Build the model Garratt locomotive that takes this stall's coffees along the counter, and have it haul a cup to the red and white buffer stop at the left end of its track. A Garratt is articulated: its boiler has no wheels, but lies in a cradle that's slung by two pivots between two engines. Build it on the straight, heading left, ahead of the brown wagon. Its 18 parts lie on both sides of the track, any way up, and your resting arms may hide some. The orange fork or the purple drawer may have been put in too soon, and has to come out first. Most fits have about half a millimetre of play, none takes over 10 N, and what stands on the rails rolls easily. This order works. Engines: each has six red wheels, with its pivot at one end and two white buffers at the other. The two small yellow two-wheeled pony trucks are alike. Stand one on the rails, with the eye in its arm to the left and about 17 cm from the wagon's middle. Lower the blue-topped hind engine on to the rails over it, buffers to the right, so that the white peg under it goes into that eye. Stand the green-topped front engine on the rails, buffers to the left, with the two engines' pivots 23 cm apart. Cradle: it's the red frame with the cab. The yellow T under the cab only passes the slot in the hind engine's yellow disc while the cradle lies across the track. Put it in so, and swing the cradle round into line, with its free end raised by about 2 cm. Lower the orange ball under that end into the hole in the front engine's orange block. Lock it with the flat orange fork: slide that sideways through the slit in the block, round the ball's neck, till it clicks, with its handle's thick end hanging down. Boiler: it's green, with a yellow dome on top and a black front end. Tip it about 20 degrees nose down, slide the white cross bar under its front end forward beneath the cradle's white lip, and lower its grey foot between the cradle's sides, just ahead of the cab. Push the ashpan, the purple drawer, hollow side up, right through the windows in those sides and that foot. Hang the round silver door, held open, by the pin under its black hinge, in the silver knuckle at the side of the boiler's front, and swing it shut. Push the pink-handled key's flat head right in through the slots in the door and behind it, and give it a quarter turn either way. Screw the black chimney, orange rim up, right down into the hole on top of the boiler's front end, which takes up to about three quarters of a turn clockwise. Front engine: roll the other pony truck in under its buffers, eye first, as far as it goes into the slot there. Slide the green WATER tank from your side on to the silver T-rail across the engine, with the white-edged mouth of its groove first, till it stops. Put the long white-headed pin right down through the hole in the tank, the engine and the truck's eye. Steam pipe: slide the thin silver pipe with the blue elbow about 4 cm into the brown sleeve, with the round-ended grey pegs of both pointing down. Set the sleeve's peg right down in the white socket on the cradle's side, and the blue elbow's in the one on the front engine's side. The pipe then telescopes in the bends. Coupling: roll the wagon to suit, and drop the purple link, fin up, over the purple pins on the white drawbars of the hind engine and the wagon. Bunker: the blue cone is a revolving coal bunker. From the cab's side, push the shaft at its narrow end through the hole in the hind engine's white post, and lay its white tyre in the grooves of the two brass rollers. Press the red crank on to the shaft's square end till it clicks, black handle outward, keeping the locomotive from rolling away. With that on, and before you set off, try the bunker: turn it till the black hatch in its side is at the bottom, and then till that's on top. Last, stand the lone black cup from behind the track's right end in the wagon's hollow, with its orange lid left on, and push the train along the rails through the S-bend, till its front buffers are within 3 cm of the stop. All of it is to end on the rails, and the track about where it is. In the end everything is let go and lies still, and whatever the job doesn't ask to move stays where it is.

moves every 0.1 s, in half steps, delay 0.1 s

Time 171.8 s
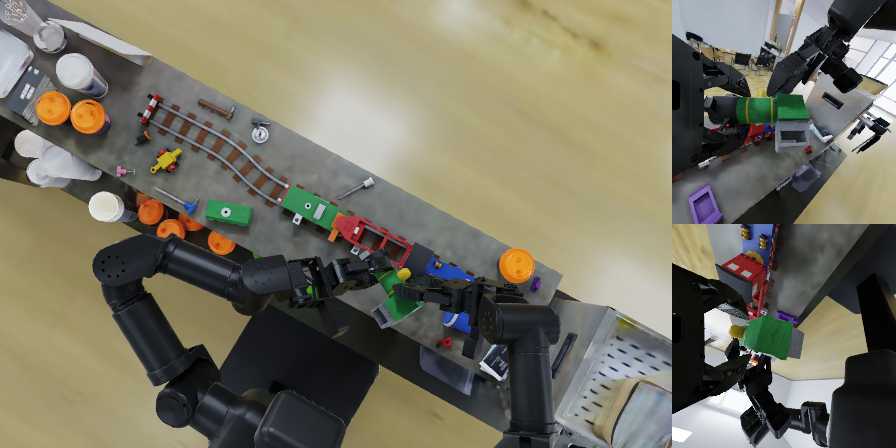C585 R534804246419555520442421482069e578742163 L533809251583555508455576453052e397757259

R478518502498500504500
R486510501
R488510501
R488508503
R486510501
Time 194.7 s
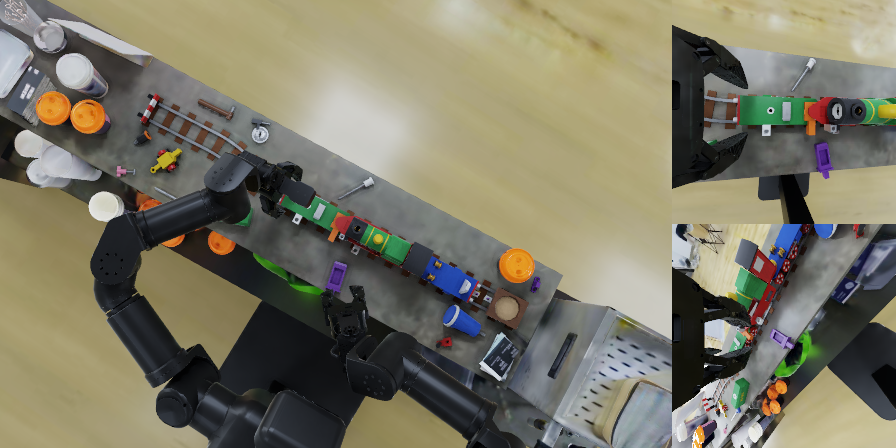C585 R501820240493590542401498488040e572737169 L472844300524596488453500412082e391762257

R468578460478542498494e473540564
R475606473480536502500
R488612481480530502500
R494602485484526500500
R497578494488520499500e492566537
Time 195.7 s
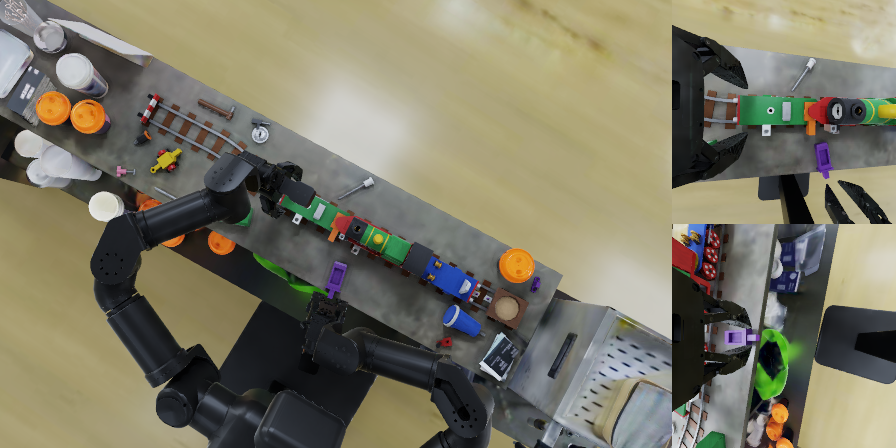C585 R496850233508597522405501532033e564754187 L472844300524596488453500412082e391762257

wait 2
R500512502
R502522504
R501526506498500502500
R499520506e506532503
R500516504e508534501
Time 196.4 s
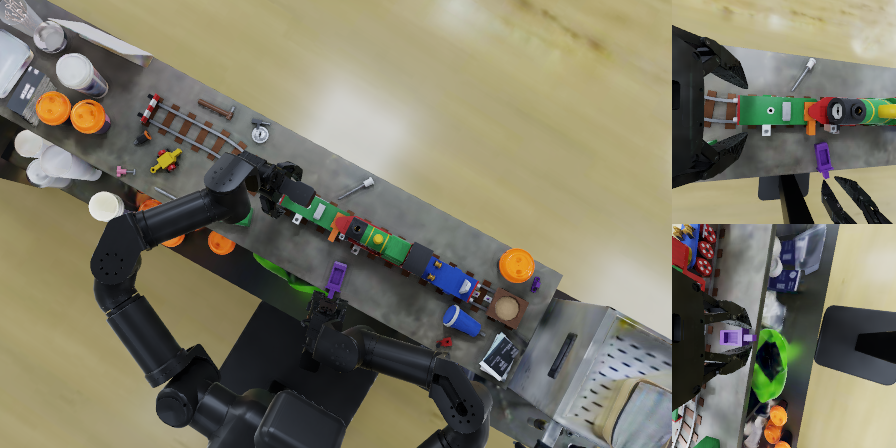C585 R496854234508597521405501531033e563756188 L472844300524596488453500412082e391762257

R498514502
R500508502
R502508504
R502510504
R502512504e506528499
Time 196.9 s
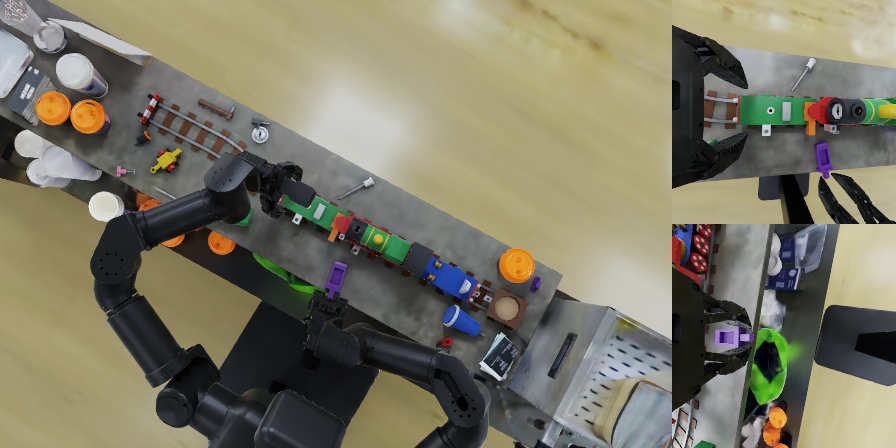C585 R496856234508598521405501532033e564761188 L472844300524596488453500412082e391762257

R500506504500500500467e506526499
R496502500498502502467
R498498504500502502475
R500502500500500502486
R500502500500500502486
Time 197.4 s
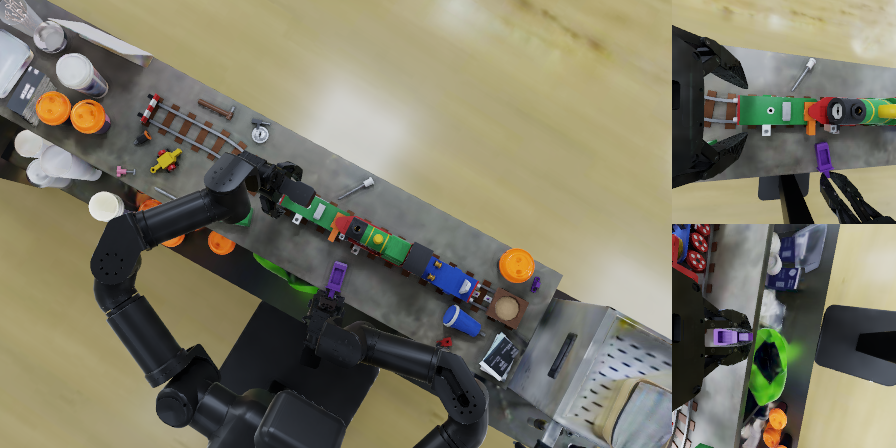C585 R496857235508598521405501532014e565764188 L472844300524596488453500412082e391762257

R500502500500500500486
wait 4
R512490499500502500490
R524480499500504500490
R538468502502508500490
R544458505504510500490
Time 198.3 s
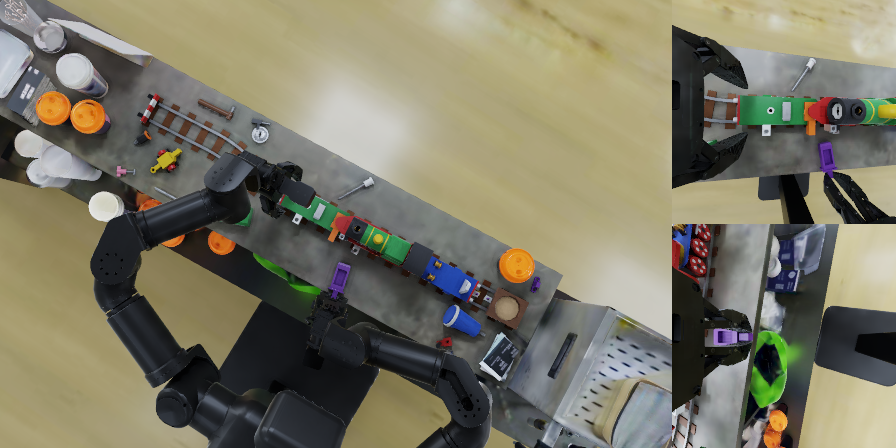C585 R500855234508598520406501534014e568763185 L472844300524596488453500412082e391762257

R558468504504512500490e543496458
R568480505504514500490e545504453
R572492502504514500490
R572492502504512500490
R562494501502510500490
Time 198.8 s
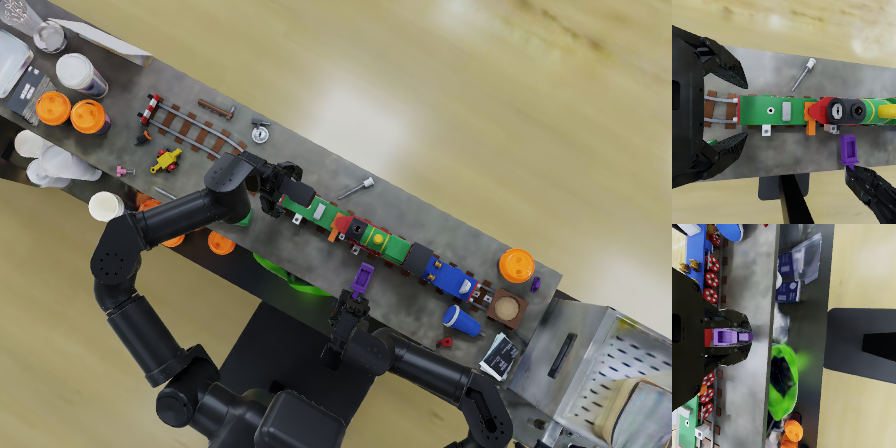C585 R513851234511597522409500542014e576762177 L472844300524596488453500412082e391762257

R554494504504510500490
R530496503502506500490
R512496501
R502496502
R502496504
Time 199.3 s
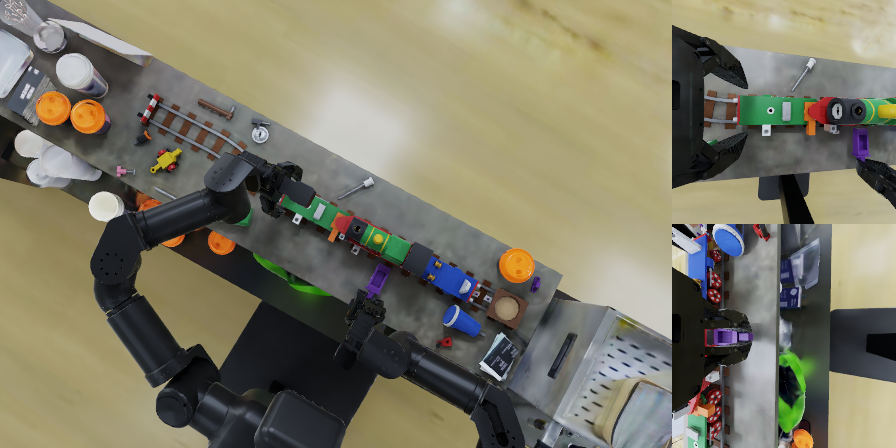C585 R522851234512597522412500547014e580762171 L472844300524596488453500412082e391762257

R502496504
R500496502
R500496502
R500496502
R500496502
R500496502
R500496502
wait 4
R503500506
R507502513504500500490
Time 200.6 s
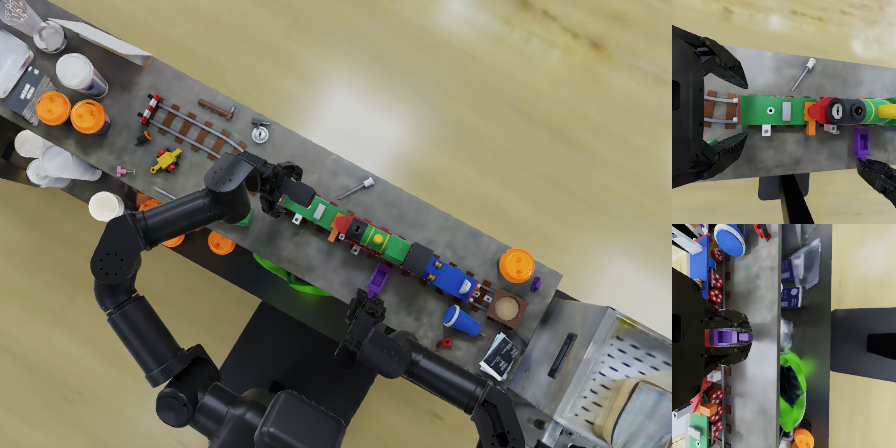C585 R522851235512597522412500547014e580762171 L472844300524596488453500412082e391762257

R508500517
R509502513
R509502511
R507502511
R505502511
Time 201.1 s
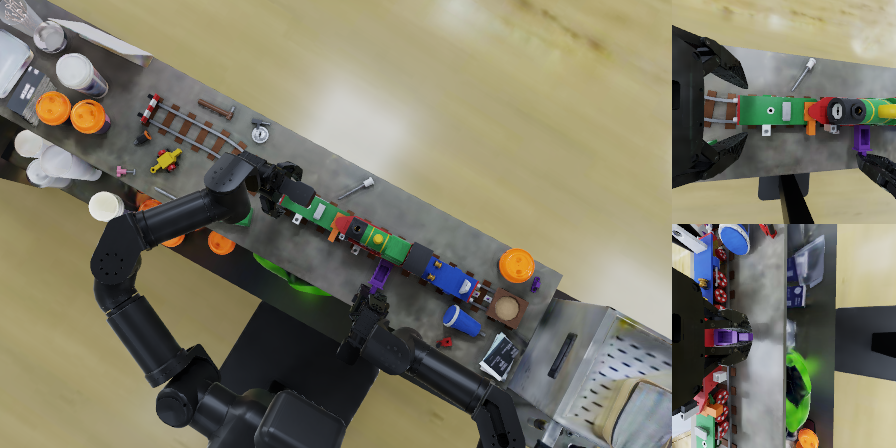C585 R524850238511596524412499547014e580762171 L472844300524596488453500412082e391762257

R505502513
R503502510
R503502506
hold
hold
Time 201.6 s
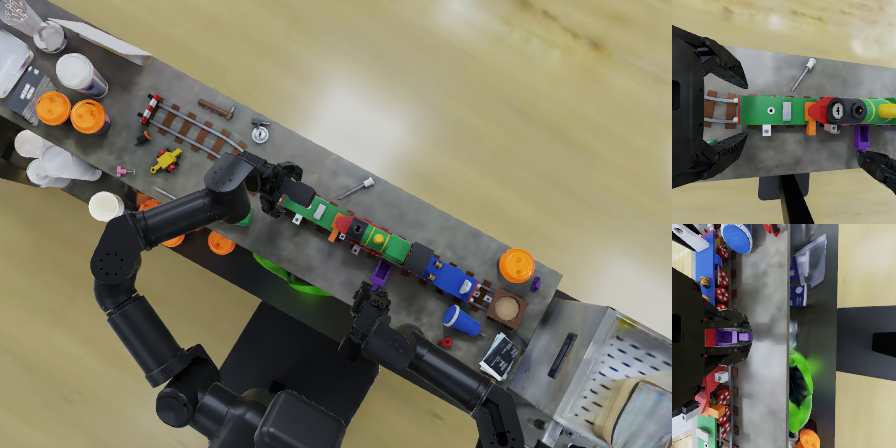C585 R525851240511596524412499547014e580761171 L472844300524596488453500412082e391762257

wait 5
R507500513
R513500526
R518500534
R516500534498500498490
R515498530
R511498525
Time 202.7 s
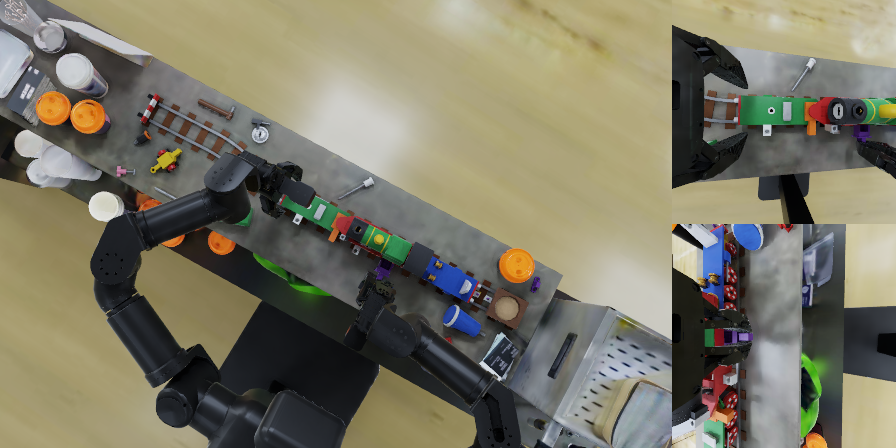C585 R528851246512596523412500547014e578761173 L472844300524596488453500412082e391762257

R510500521
R508500517
R507500513
R505500511
R505500511
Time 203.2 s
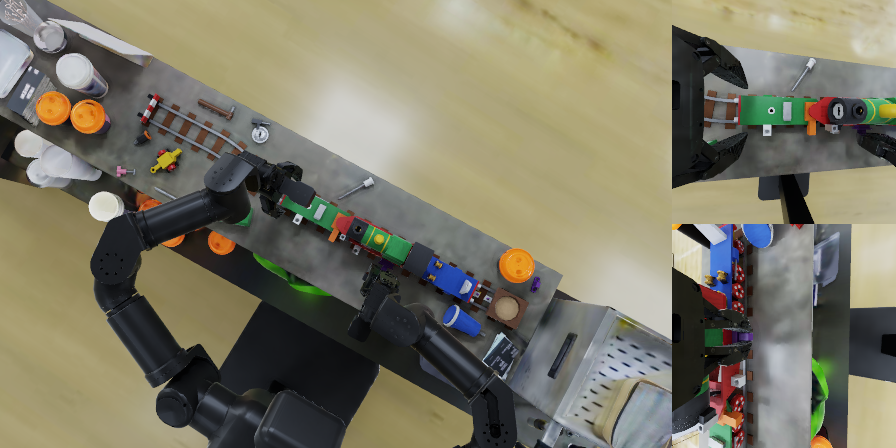C585 R531851251513596523412500547014e577761175 L472844300524596488453500412082e391762257

R505500511
R505500513
R503500508
Re502510500
Re502510498
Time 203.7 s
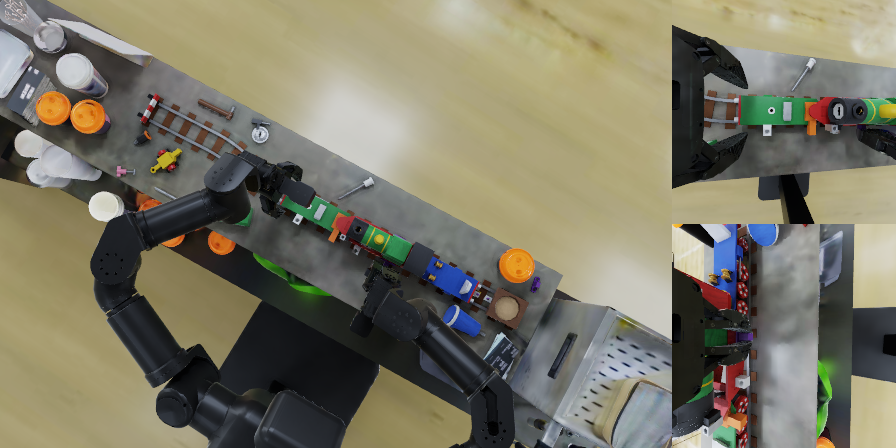C585 R532851253513596523411500546014e576761176 L472844300524596488453500412082e391762257

hold
hold
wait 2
R500500500500500500514
hold
R500500500500500500515
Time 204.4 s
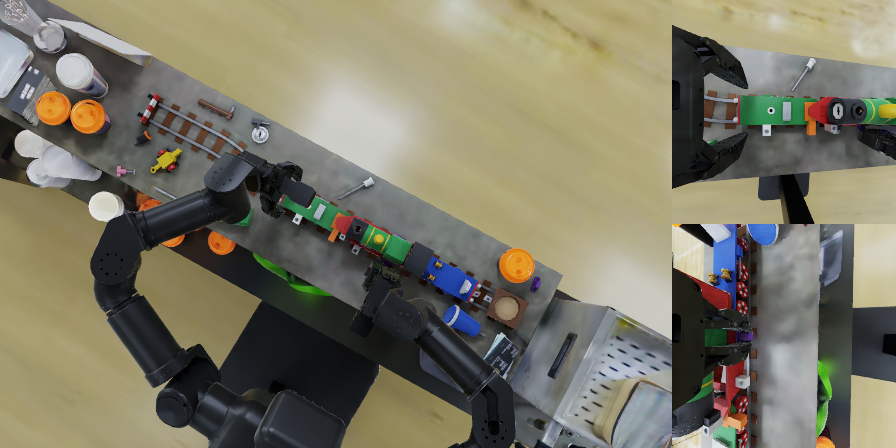C585 R532851253512596523411500547018e577762176 L472844300524596488453500412082e391762257

R500500500500500500508
hold
hold
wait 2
R498492498
R496484498
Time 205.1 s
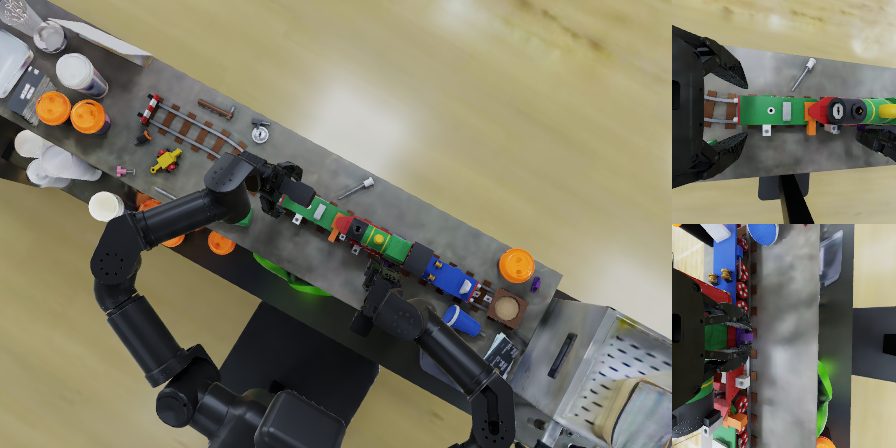C585 R532851253513596523412500547028e577762176 L472844300524596488453500412082e391762257

R494470495
R493462493
R495466493
R494474495
R498486496
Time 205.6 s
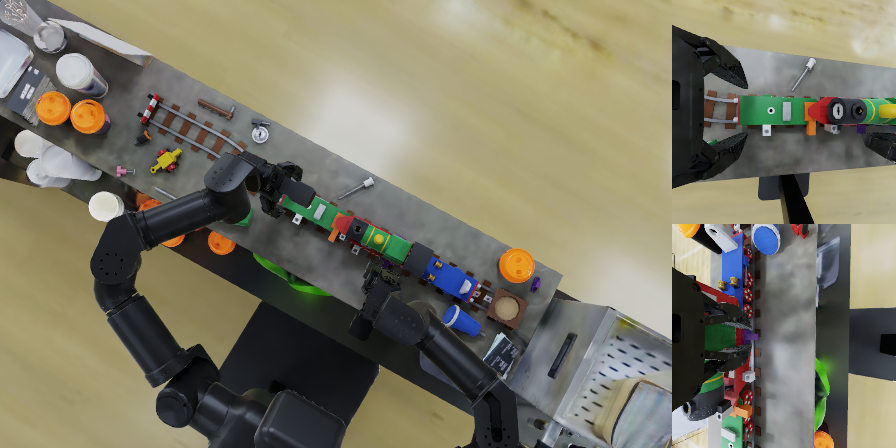C585 R531844252513596523412500547028e577760175 L472844300524596488453500412082e391762257

R498494498
hold
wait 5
R501484490500502500500 L500480500
R504468478500506502500 L500458500
R507442473504514502500 L504428502
